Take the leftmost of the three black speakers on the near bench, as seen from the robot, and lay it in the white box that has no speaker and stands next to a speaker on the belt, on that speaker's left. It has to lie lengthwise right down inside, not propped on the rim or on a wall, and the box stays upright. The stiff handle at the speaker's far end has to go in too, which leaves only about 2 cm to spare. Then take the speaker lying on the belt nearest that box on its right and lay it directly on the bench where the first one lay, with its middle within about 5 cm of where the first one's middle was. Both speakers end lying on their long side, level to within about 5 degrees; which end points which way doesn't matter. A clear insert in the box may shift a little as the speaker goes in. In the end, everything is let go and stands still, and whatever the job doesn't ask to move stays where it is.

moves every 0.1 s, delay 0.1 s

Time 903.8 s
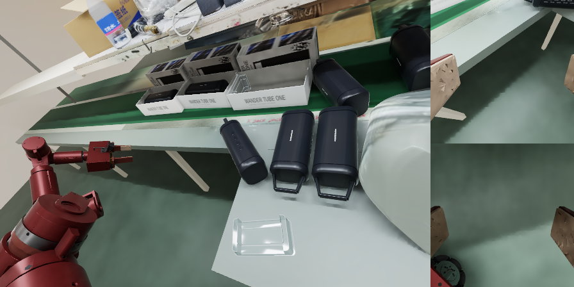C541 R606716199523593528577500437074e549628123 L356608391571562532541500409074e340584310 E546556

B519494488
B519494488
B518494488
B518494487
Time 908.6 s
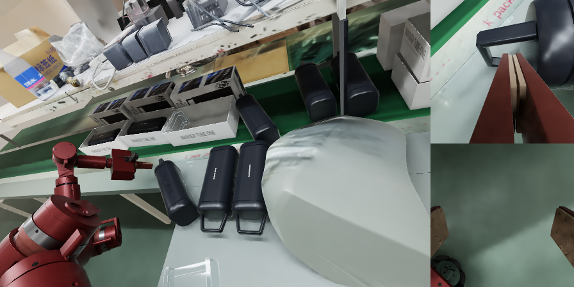C541 R604718197523593528578500437074e547629121 L369627379555579528545500411000e345602297 E546556

L504508503499500502500
L508516506499500504500
L511519507498500506500
L513521507497499506500
L510518505498500504500
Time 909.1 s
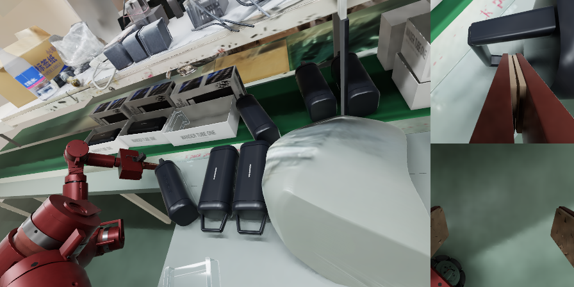C541 R604717197523593528578500437074e547629121 L373635382548584525546500411000e346603299 E546556

L507514504499500503500
L504508502
L501502500
hold
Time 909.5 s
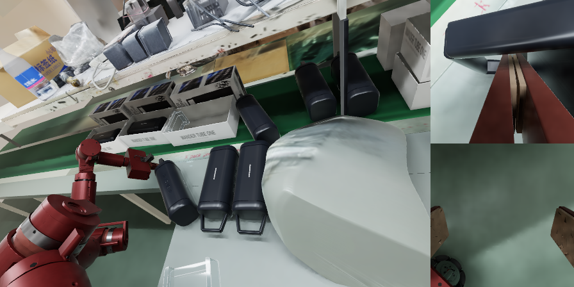C541 R604717197523593528578500437074e547629121 L375639383546585525546501411000e348604300 E546556

hold
L504505502499501500500
L507509503
L504505502500500499540
L501502501500500499540
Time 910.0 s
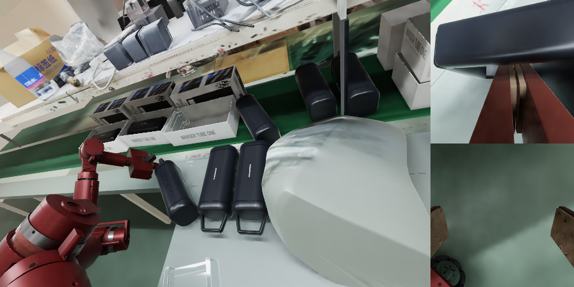C541 R604718197523593528577500437074e547629121 L376641384547585524546500411021e349604300 E546556

L501500500500500500540
L501500500500500500540
L500500500500500500540
L500500500500500500540
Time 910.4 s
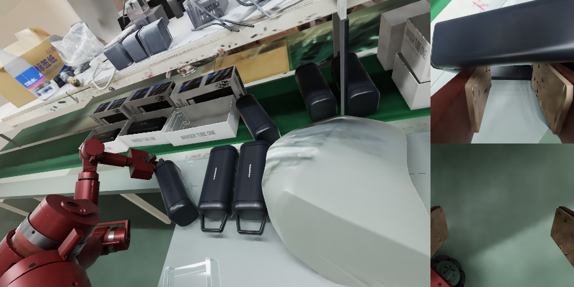C541 R604718197523593528577500437074e547629121 L376641384547585524545500411027e349605300 E546556

L500498500500500500540
L500496500500500500540
L500495500500500500540
L500495500500500500540
L500494501499500500540
L500494501499499500540
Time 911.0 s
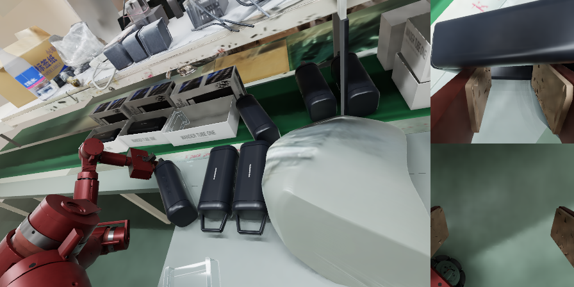C541 R604718197523593528578500437074e547629121 L376639384546586523544500410027e348604301 E546556

L498491503500499499540
L497489504500499499540
L495486508500499499540
L493484511499500499540
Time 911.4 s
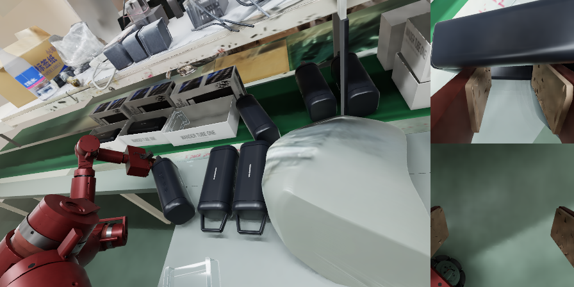C541 R604718197523593528577500437074e547629121 L374635386547585523544500410027e347601304 E546556

L490482517500499499540
L489481522501498498540
L490479526501497497540
L491479528501495496540
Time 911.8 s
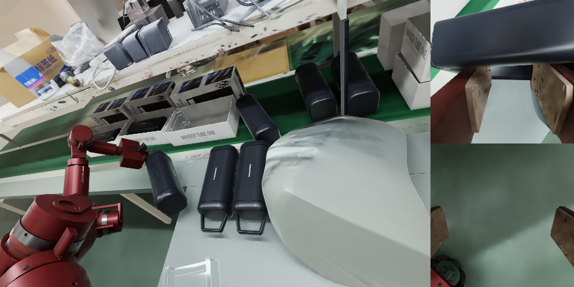C541 R604718197523593528578500437074e547629121 L370628394548584524544500410027e346594311 E546556

L495480529501492496540
L498481529502491496540
L503482529502489496540
L507483530502487496540
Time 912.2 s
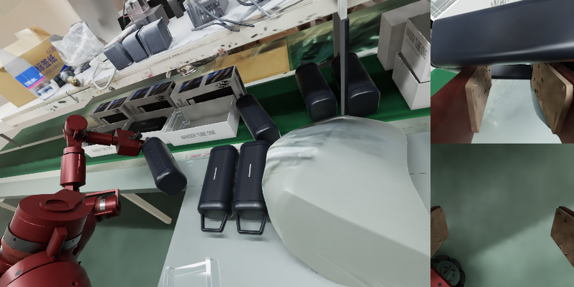C541 R604718197523593528578500437074e547629121 L369620406549581532554501416027e348589318 E546556

L511483529503485495540
L513485527503484495540
L517488526503483495540
L519489526504482496540
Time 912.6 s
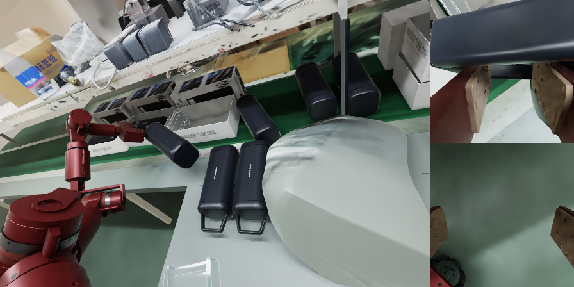C541 R604718197523593528578500437074e547629121 L374614418544576547573501431027e352591321 E546556

L518491524503483496540
L517493523503484496540
L516495523504485497540
L515496523503486497540
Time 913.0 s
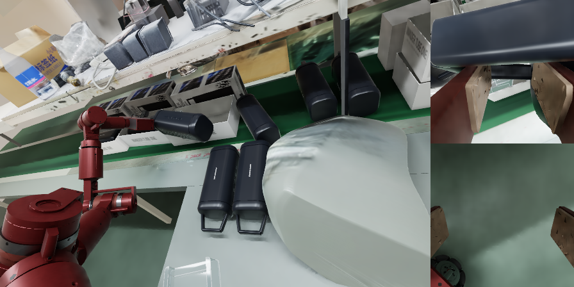C541 R604718197523593528577500437074e547629121 L381611428534571561587502451027e358596323 E546556

L512497524503487497540
L510498525503488497540
L508500523503489498540
L507500521503489497540
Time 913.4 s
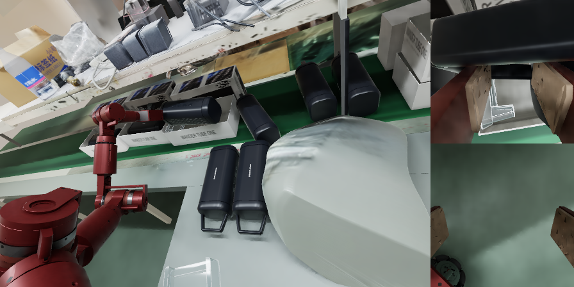C541 R604718197523593528577500437074e547629121 L385611438523568569594502466027e366598326 E546556

L507500517502491498540
L507499514502492498540
L505499510502494498540
L505499507501495498540
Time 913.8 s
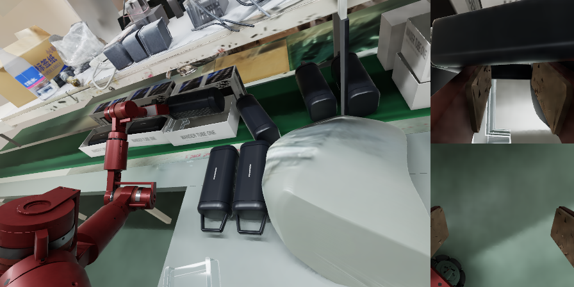C541 R604718197523593528577500437074e547629121 L387612444517566574597502476027e371600328 E546556

L503499503501497498540
L501499501500498498540
L500499501500499498540
L500498501500499498540
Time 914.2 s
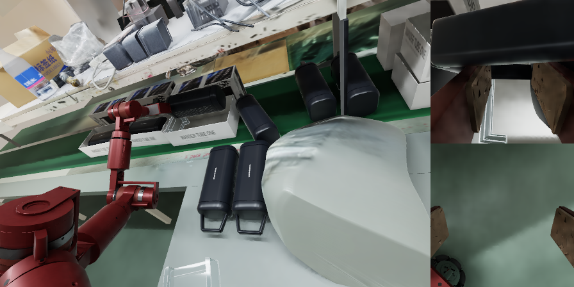C541 R604718197523593528578500437074e547629121 L388612445516565574597502478027e372600329 E546556

L501499501500498498540
L501499500500498498540
L501499500500499499540
L500500500500500499540
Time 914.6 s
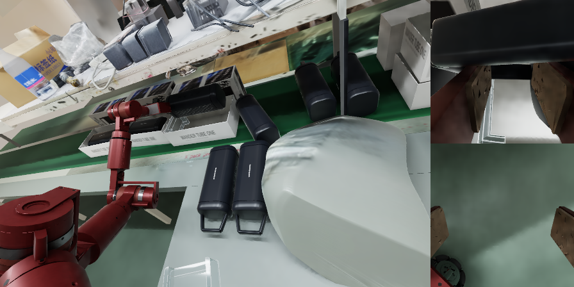C541 R604718197523593528578500437074e547629121 L388611445515565574598501479027e372600329 E546556

L500500500500500499540
L500500501500500500540
L500500500500500500540
L500500500500500500540
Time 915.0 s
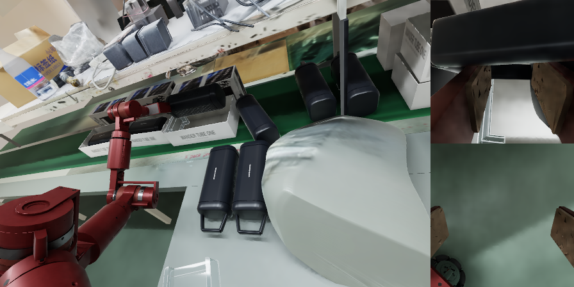C541 R604718197523593528578500437074e547629121 L388611445516565574598501479027e373600329 E546556

L500500500500500500540
L500500500500500500540
L501507499499499499540
L501514498498498499540
L501519499496499500540
L500521499495500501540
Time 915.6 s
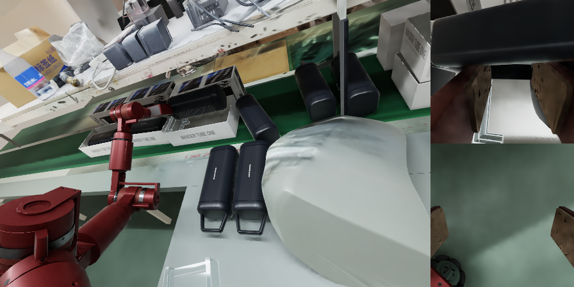C541 R604718197523593528578500437074e547629121 L388617445515567572598499481027e373601329 E546556

L501521499493501502540
L501522500491501502540
L501518500492500501540
L501516500492500501540
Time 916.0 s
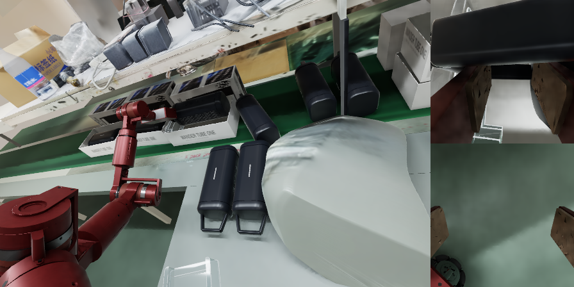C541 R604718197523593528578500437074e547629121 L388626444514576564598499480027e376599332 E546556

L500514500492500502540
L500512500493501502540
L501513500494501502540
L501513500495501501540
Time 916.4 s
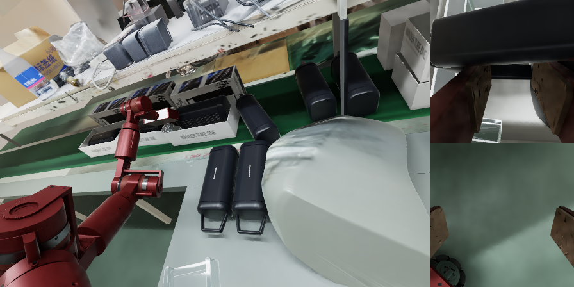C541 R604718197523593528578500437074e547629121 L388632444512582555598499480027e379596336 E546556

L501513500496500501540
L501514500496500501540
L501514500498501501540
L501513500500501501540
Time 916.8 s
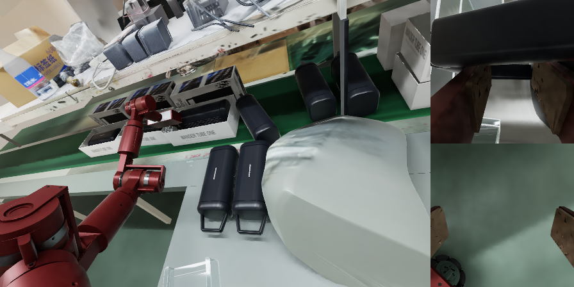C541 R604718197523593528578500437074e547629121 L388637444511585551598499481027e381594338 E546556

L501513500500501500540
L501512500499501500540
L500507500500501501540
L500502500500501501540
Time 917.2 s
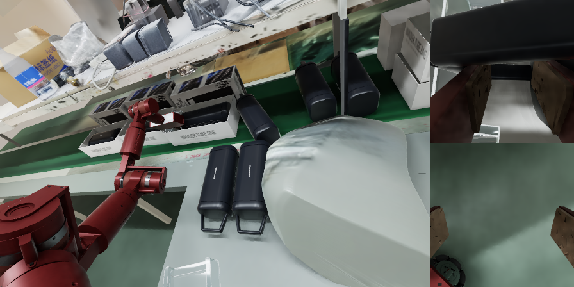C541 R604718197523593528578500437074e547629121 L389640445511585552598498481027e381595337 E546556

L500502499500501501540
L500501500500501501540
L499501499500500500540
L500500499500501500540
L500501500499501501540
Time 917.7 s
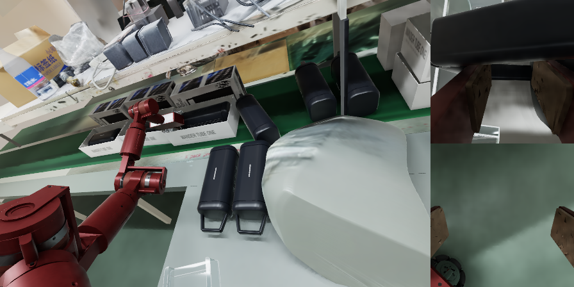C541 R604718197523593528578500437074e547629121 L388640445511585552598498481027e381595337 E546556

L500501500500501501540
L500500499500500500540
L500500499500500500540
L500500500500500500540
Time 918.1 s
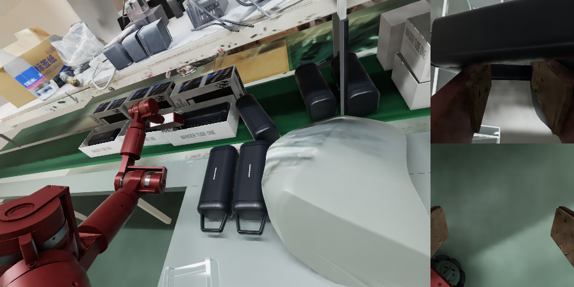C541 R604718197523593528578500437074e547629121 L388640445511585552598499480027e381595337 E546556

L500501500500500500540
L500500500500500500496
hold
hold
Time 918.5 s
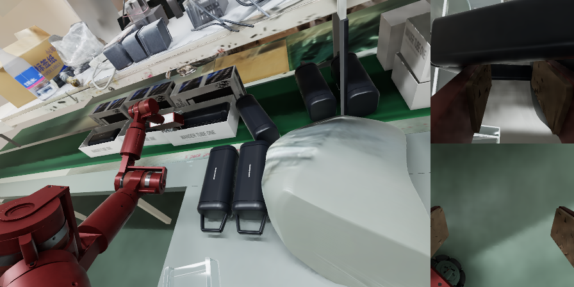C541 R604718197523593528578500437074e547629121 L388640445511585552598498482024e381595337 E546556

hold
hold
hold
L500496497
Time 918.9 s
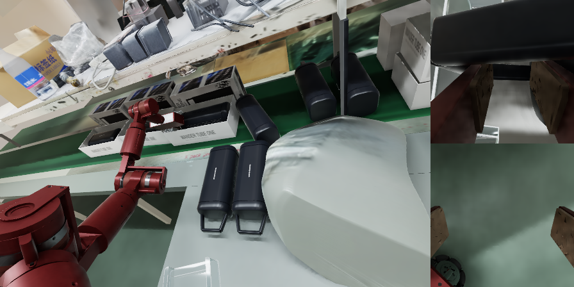C541 R604718197523593528578500437074e547629121 L388640445511585552598498481024e381595337 E546556

L499491495
L498487492502500500494
L498483489504500499494
L496481486505500499505
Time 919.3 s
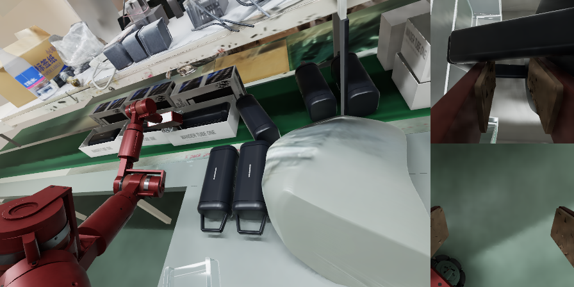C541 R604718197523593528577500437074e547629121 L389635442512583555598498481020e378598334 E546556

L496479486506500499506
L496479486507500499500
L496478486508500498500
L497482489507500498500
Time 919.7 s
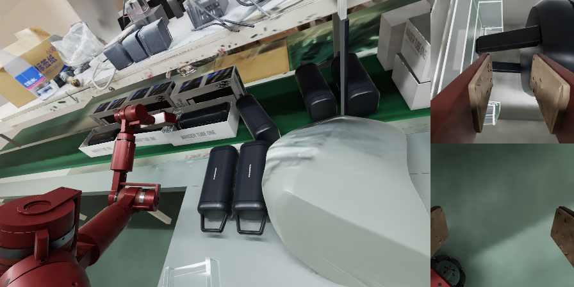C541 R604718197523593528577500437074e547629121 L387624436514576564598498481025e372602327 E546556

L498488491504500499500
L499495495
hold
hold
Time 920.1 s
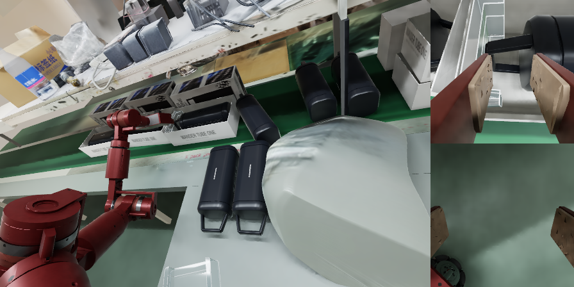C541 R604718197523593528577500437074e547629121 L386621434515573567598498480025e369604323 E546556

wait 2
Le500500500
L502500499500499501500e500500500
L503500498500497501500e500500500
L505501497499496501500e500500500
L506501496499494502500e500499500
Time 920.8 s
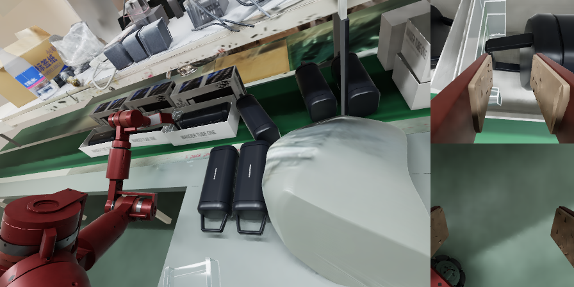C541 R604718197523593528577500437074e547629121 L387621433512574567599498485025e369604323 E546556

L508500494499493503500e501500500
L510500493500493503500e501500500
L511500493501492502500e501500499
L513499492501491502500e501500500
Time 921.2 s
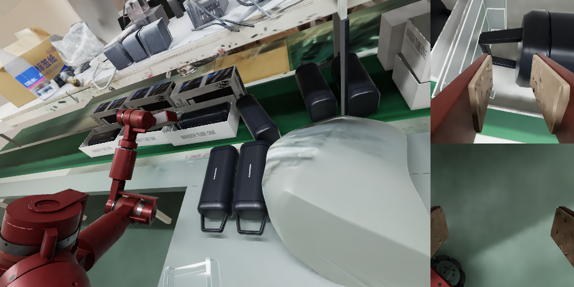C541 R604718197523593528577500437074e547629121 L391621430501574567600501497025e370604323 E546556

L515498491503490502500e502500500
L517498491504490501500e502500499
L520498489505491500500e502500500
L521496488507491500500e502501499
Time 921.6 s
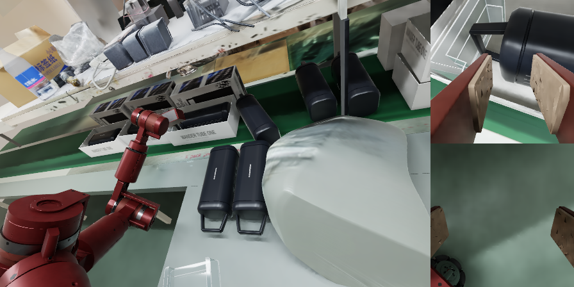C541 R604718197523593528577500437074e547629121 L399620426490570571599501513025e370604323 E546556

L523497486507491499500e502501499
L525497485508492497500e503501500
L525496484509493496500e502501499
L526497483509494496500e503501499
